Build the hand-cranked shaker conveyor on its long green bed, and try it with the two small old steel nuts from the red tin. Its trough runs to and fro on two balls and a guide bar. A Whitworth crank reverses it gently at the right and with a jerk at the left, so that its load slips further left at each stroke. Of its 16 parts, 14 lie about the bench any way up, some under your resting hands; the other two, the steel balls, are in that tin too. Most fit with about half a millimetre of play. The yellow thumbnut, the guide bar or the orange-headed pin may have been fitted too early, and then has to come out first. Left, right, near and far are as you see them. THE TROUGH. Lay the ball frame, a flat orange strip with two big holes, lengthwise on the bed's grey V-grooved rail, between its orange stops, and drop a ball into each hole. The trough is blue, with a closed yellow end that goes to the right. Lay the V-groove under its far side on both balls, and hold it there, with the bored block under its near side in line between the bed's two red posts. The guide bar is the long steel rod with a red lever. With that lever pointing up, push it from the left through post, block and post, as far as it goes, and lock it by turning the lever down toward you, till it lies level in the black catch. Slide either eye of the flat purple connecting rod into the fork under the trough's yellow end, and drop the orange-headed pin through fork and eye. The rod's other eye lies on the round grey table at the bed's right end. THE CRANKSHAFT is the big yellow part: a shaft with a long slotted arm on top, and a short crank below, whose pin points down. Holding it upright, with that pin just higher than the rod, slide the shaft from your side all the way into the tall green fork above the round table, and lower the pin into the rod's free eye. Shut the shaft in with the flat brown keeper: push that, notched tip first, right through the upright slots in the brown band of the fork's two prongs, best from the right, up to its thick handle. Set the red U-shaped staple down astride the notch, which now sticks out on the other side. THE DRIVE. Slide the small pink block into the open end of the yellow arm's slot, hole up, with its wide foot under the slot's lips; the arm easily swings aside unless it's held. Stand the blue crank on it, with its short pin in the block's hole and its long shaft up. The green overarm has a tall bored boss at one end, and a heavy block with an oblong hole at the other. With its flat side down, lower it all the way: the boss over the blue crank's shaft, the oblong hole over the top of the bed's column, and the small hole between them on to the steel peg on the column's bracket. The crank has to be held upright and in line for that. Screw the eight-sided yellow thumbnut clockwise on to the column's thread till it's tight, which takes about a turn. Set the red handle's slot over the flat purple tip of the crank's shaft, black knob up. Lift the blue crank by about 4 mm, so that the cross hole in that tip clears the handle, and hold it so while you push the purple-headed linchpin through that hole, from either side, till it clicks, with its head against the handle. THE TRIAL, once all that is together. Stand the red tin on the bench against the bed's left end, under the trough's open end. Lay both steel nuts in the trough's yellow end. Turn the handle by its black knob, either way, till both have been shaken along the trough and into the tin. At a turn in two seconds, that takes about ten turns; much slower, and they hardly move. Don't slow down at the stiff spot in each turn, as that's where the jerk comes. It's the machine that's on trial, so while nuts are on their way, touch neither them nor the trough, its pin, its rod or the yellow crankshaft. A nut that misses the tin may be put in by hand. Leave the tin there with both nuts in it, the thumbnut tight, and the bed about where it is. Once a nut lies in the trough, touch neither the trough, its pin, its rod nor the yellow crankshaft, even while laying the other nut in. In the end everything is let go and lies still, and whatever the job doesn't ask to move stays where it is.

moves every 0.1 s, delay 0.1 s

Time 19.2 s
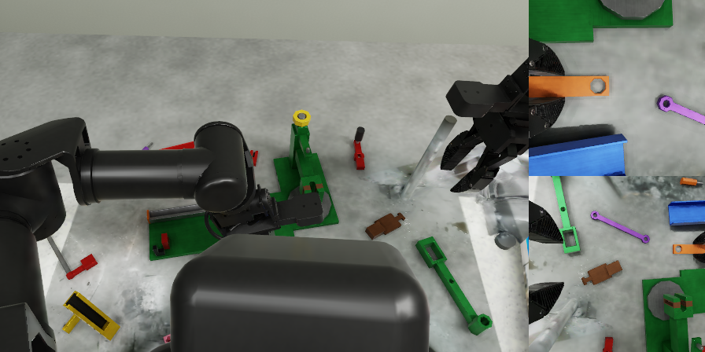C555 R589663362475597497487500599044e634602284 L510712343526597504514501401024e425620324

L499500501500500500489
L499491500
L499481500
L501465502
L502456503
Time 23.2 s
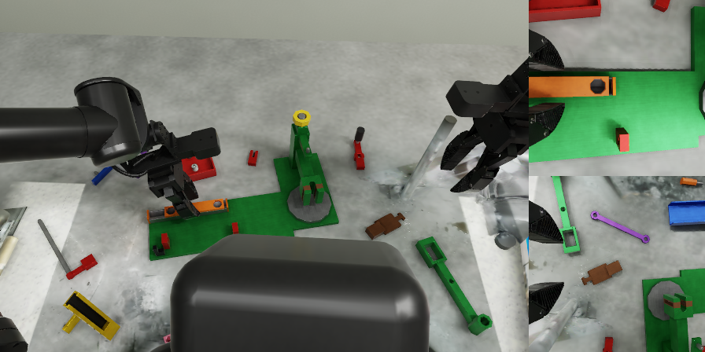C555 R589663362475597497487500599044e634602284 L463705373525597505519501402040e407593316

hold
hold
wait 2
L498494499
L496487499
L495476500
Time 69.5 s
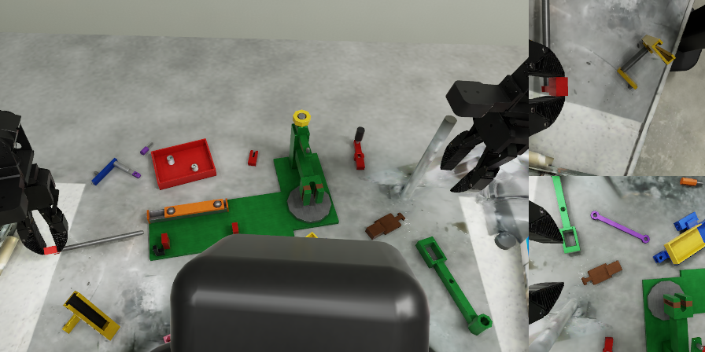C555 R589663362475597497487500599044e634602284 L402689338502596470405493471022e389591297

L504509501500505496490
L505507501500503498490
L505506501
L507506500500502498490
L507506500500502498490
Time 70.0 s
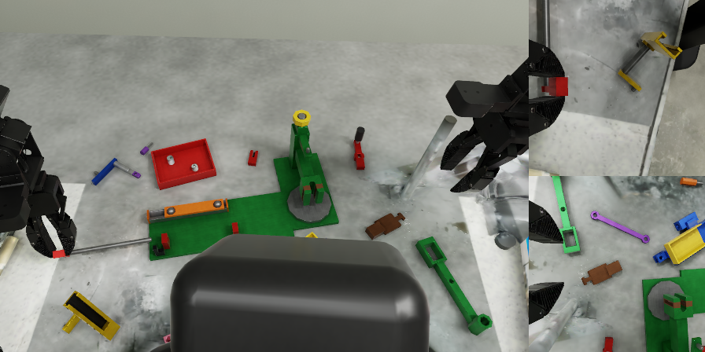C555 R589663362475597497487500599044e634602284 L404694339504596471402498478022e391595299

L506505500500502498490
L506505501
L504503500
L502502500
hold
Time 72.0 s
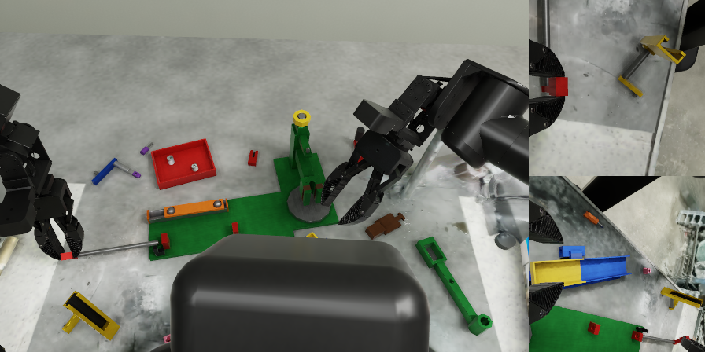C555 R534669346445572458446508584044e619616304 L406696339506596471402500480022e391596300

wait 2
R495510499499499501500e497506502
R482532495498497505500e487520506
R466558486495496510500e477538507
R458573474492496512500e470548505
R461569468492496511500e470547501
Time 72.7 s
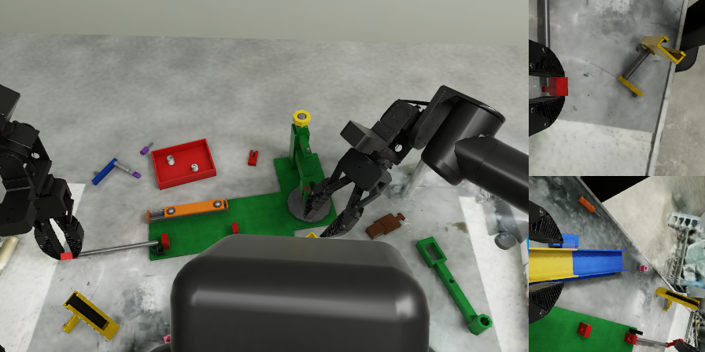C555 R524684344440565454442505582044e614624306 L406696339506596471402500480022e391596300

R473547474494497507500e478533498
R489521487497499503500e490515498
R497505497
R498506498e498503500
R498505497
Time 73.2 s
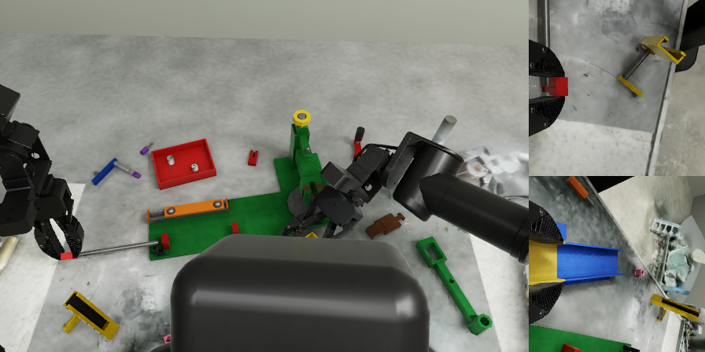C555 R515698337435556448439503579044e607636306 L406696339506596471402500480022e391596300

R501504499
R501504499
R501504498
R501504498
R501504498
R501504498500500499527
R501504498500500499527
R502504498499500498521
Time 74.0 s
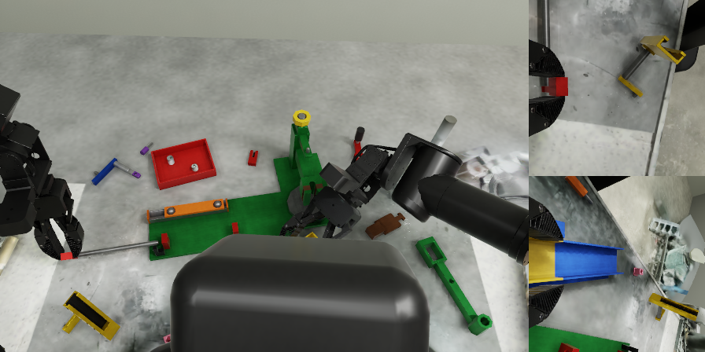C555 R515699337435556448440504580064e606636306 L406696339506596471402500480022e391596300

R501502498499500499508
hold
hold
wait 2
R495501496
R491503492
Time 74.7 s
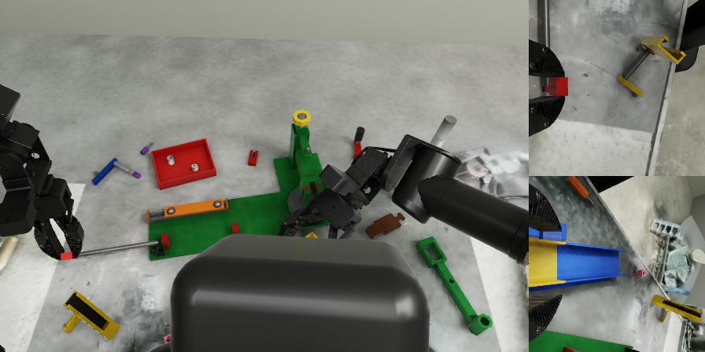C555 R515699336436556448440505580071e606636306 L406696339506596471402500480022e391596300

R490505490500500499500
R491505491
R491505491
R490507491
R490508490
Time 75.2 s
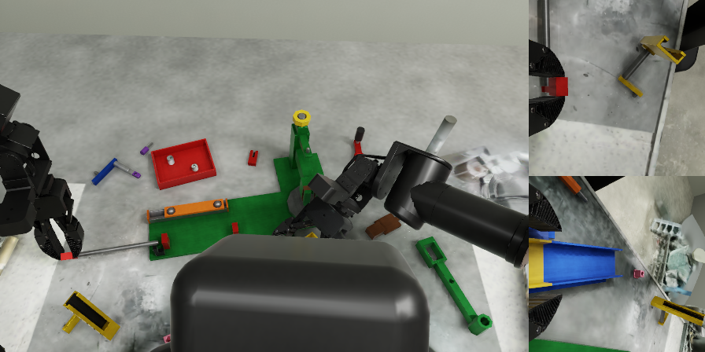C555 R511701332436557448440505580071e606637306 L406696339506596471402500480022e391596300

R491507491500500499500
R491507492
R490507492
R494505494500499500471
R498502497500500500471
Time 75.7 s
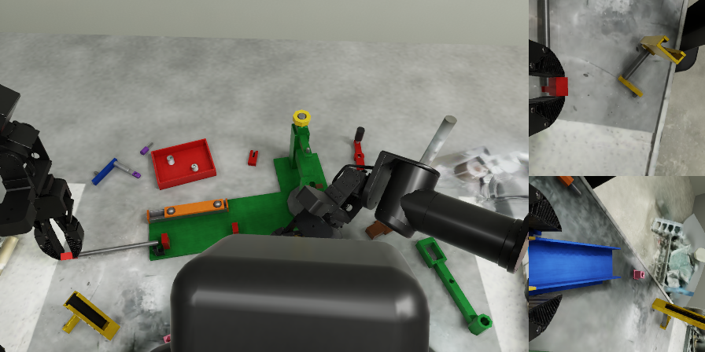C555 R506705328437557448440506580068e605639306 L406696339506596471402500480022e391596300

R500501500500500500477
R501501500500500500489
R501501500500500500489
R500501500500500500489
R500490500
R500478500
R499462502
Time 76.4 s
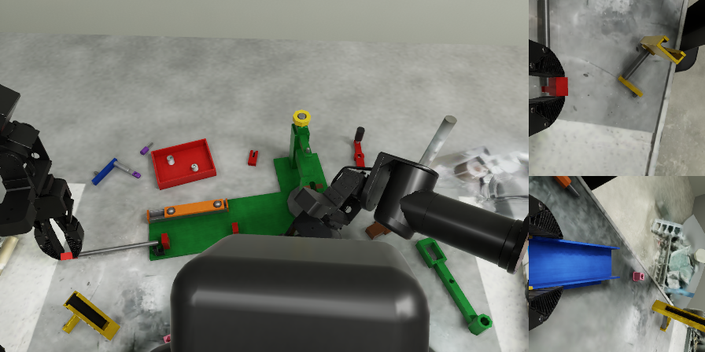C555 R507703327437557447440507580054e606638306 L406696339506596471402500480022e391596300

R497452503
R497467503
R498485502
R499496501
R499496501
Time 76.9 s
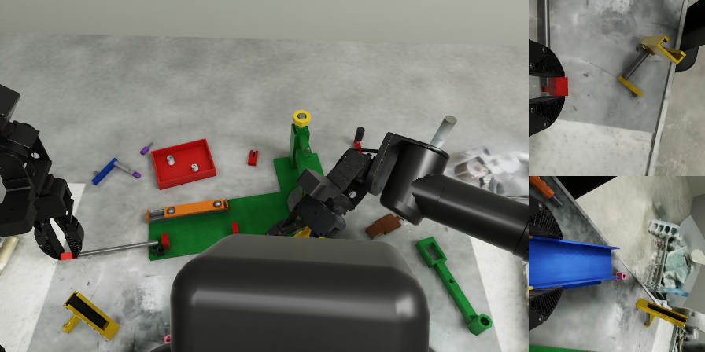C555 R506691328437557448440506580054e609633306 L406696339506596471402500480022e391596300

R499496500
R498496501
R498496501
R499497501
hold
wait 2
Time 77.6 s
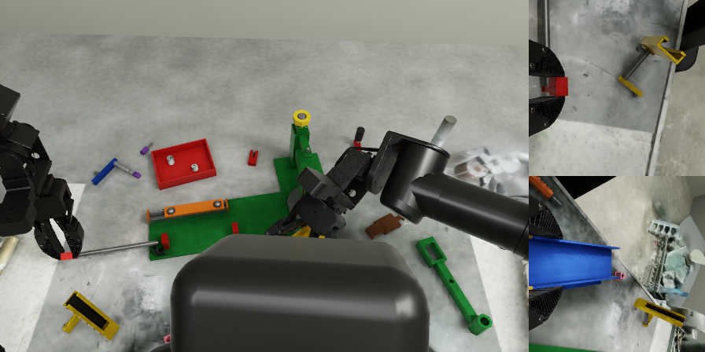C555 R506691328437557448440506580054e606633308 L406696339506596471402500480022e391596300

hold
R488499504500502500490e495501503
R457496514501508502490e480506510
R422492525501515505490e463511518
R404488528501519506490e450513520
R405488524500519504490e446512517
R420488516500515503490e451510512
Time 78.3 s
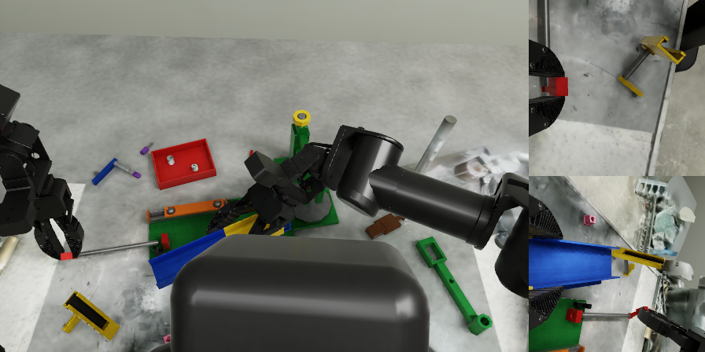C555 R475687340423554465460501591054e595636313 L406696339506596471402500480022e391596300

R449492508500509502490e467506507
R480498503500504501490e486503502
R497502502
R501502502
R501502501
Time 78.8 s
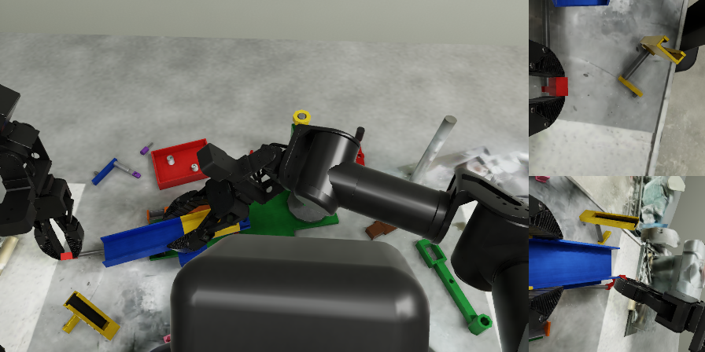C555 R457684343419552474470500595054e582638317 L406696339506596471402500480022e391596300

hold
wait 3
R501503508e497500500
R504510527499504501490e493502500
R509519546499507501490e490505499
R517527554499508500490e488506499
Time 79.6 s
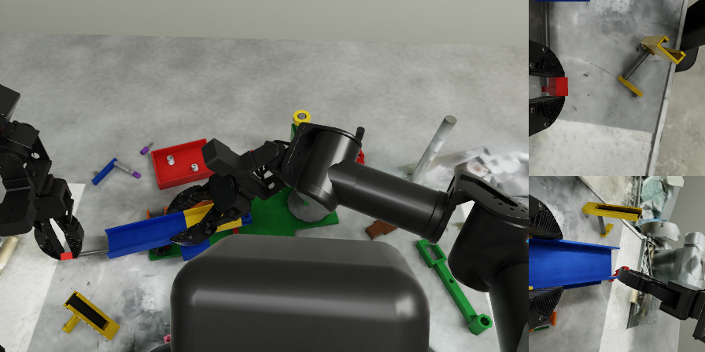C555 R458687350417551477473500596054e581639317 L406696339506596471402500480022e391596300

R519527548499508500490e488505499
R515520532499506500490e492504499
R506509513e496502499
hold
R498499499
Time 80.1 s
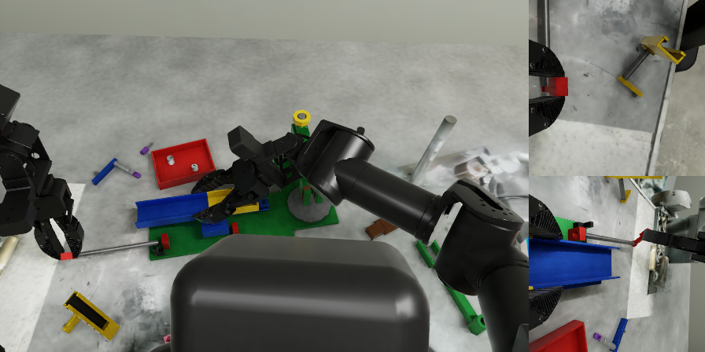C555 R465696366416551484482501598054e577641316 L406696339506596471402500480022e391596300

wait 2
R500501499
R500502499
R500503499
R500503500
R500503499
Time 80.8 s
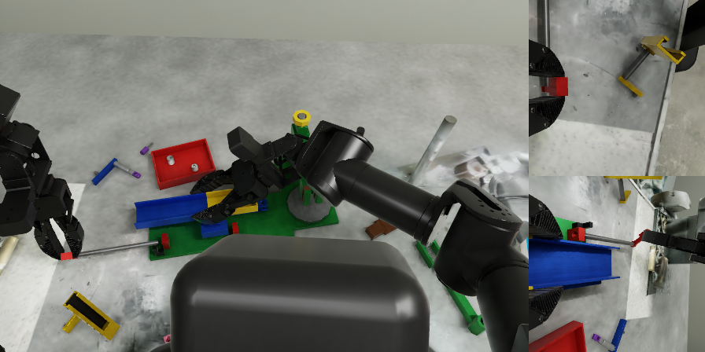C555 R465696366415551484482501598054e577641316 L406696339506596471402500480022e391596300

R500503499
R500504499
R500503499
R500503499
R500503499
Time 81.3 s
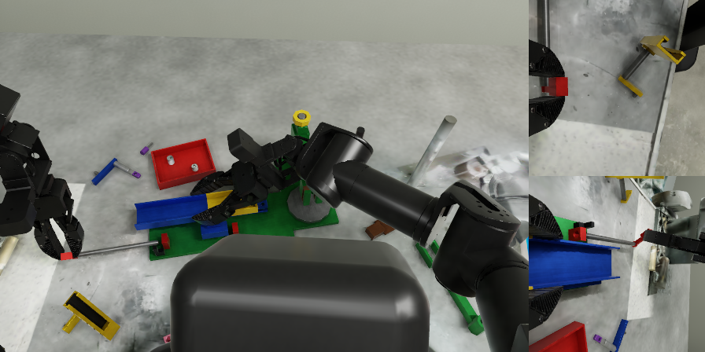C555 R465697366415551484482501598054e576642316 L406696339506596471402500480022e391596300

R500504499
R500504499
R500504499
R500504499
R501504499
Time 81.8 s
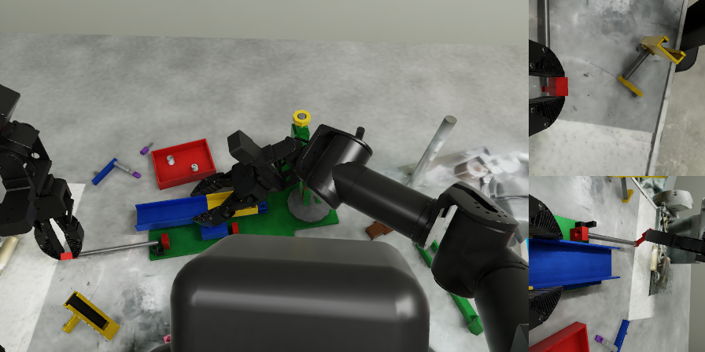C555 R465698366415551484482501598054e576642316 L406696339506596471402500480022e391596300

R501503499
R500502500e500496503
Re500496503
hold
hold
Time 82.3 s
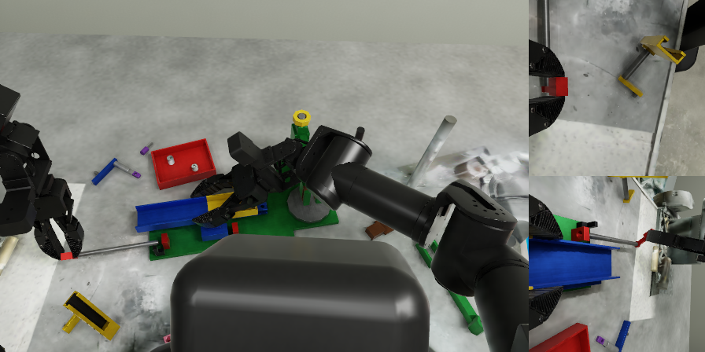C555 R465699366415551484482501598054e576642316 L406696339506596471402500480022e391596300

hold
hold
L503500501
L506499502
L506499502
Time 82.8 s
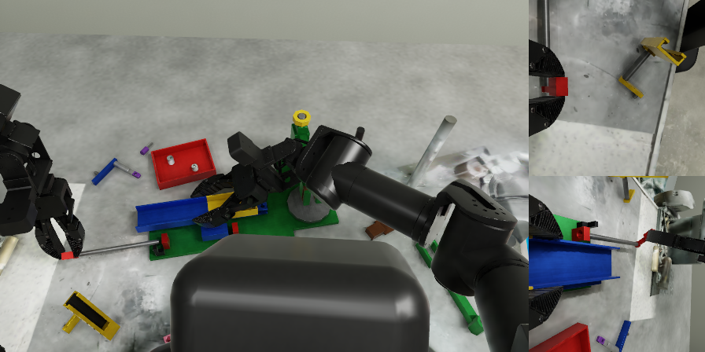C555 R465699366415551484482501598054e576642316 L408696339506595471402500480022e392596301

L505500502
L506500502
L506500501
L506499501
L507500502
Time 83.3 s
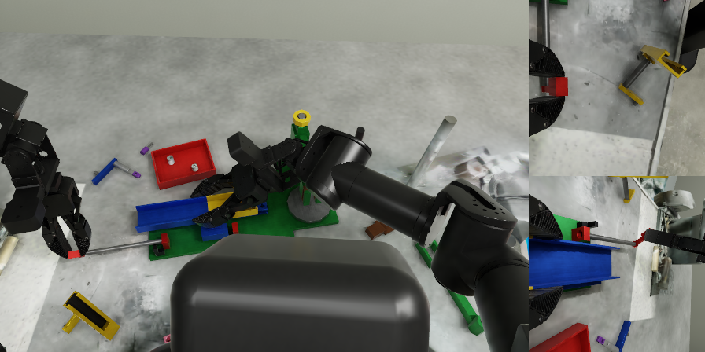C555 R465699366415551484482501598054e576641316 L410696340506595471402500480022e392596301

L507500502
L506500502
L506500501
L505500501
L505500501
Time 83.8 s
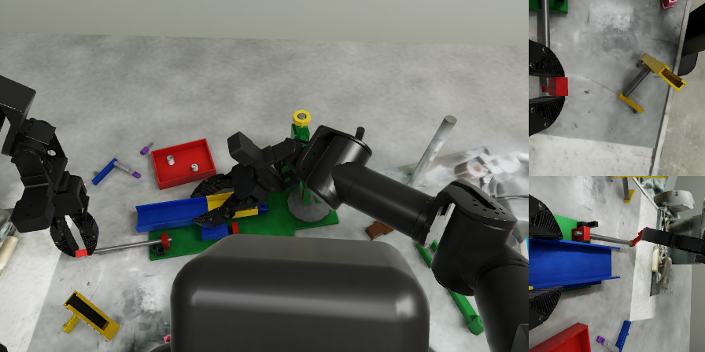C555 R465699366415551484482501598054e576641316 L414696341506595471402500480022e393595302

L506500502
L506500502
L506500502
L506500501
L505500501
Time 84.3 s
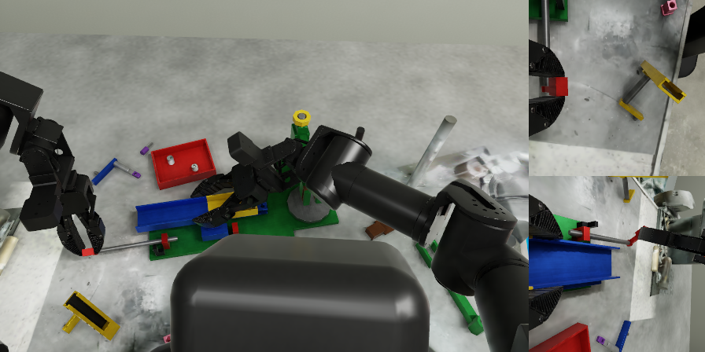C555 R465699366415551484482501598054e576641316 L417696341506595471402500480022e394595303

L505500501
L506500502
L506500502
L506500501
L506500501
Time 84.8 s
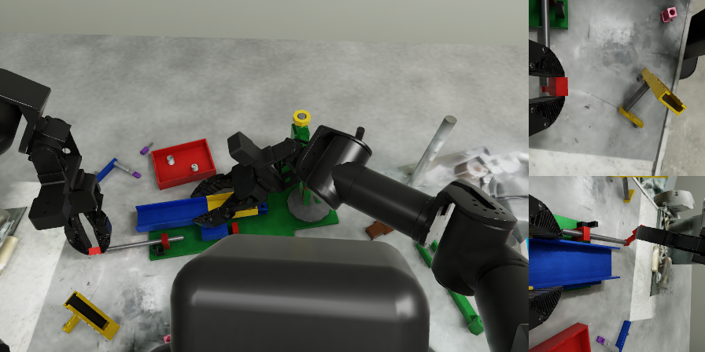C555 R465699366415551484482501598054e576641316 L420696342506595471402500480022e395594304

L505500501
L506500501
L507500502
L506500501
L505500501
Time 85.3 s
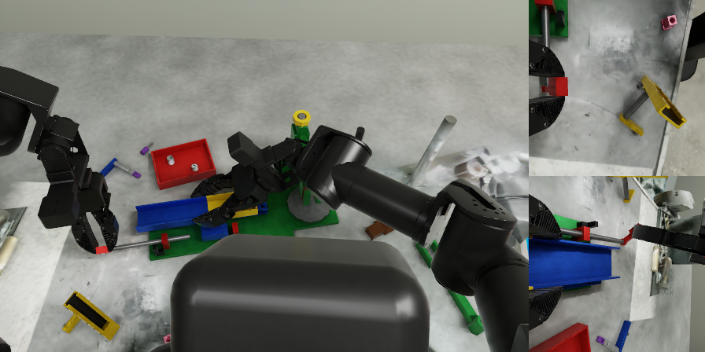C555 R465699366415551484482501598054e576641316 L423696342506595471402500480022e395594305

L506500501
L506500501
L506500501
L506500501
L506500501
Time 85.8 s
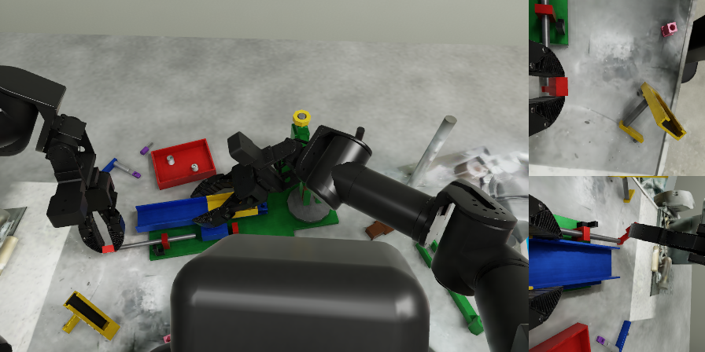C555 R465699366415551484482501598054e576641316 L426696343506596471402500480022e396593306

L506500501
L506500501
L505500501
L506500501
L507500501
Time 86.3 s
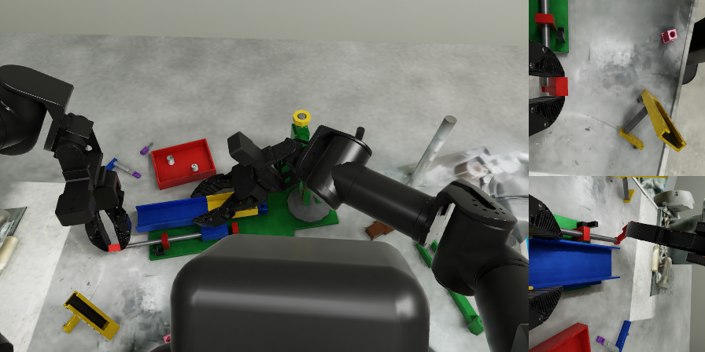C555 R465699366415551484482501598054e576641316 L429696344506596471402500480022e397593307

L506500501
L506500501
L507500501
L507500501
L507500502
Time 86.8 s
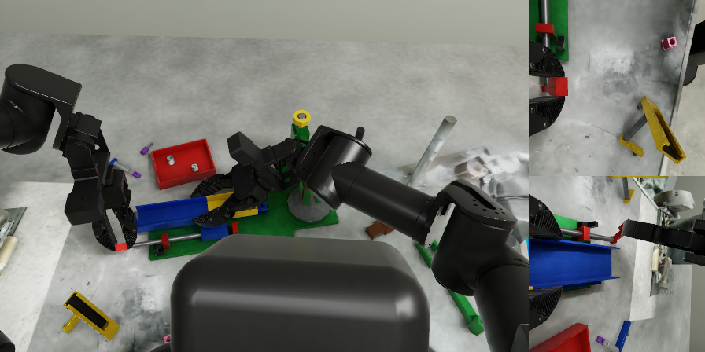C555 R465699366415551484482501598054e576641316 L432696344506596471402500480022e398593308

L507500502
L506500501
L506500501
L508500502
L507500502
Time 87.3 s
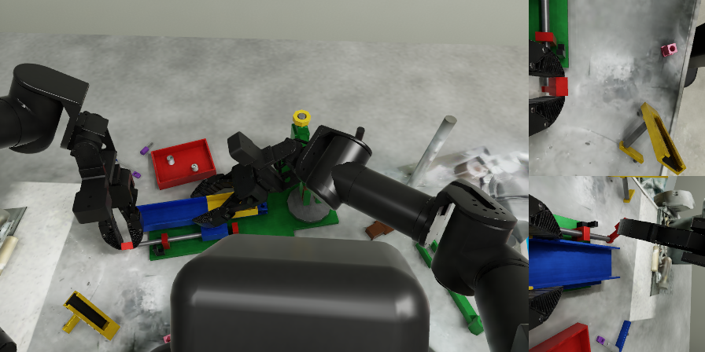C555 R465699366415551484482501598054e576641316 L436696345506595471402500480022e400592309

L507500501
L507500501
L507500501
L507500501
L507500502
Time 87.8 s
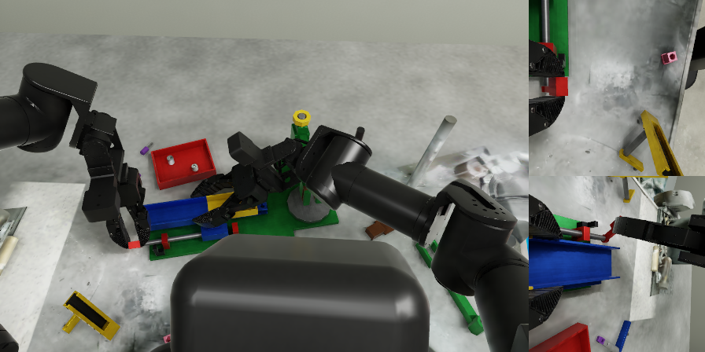C555 R465699366415551484482501598054e576641316 L439696345506596471402500480022e401592311

L506500501
L506500501
L507500501
L507500502
L507500501
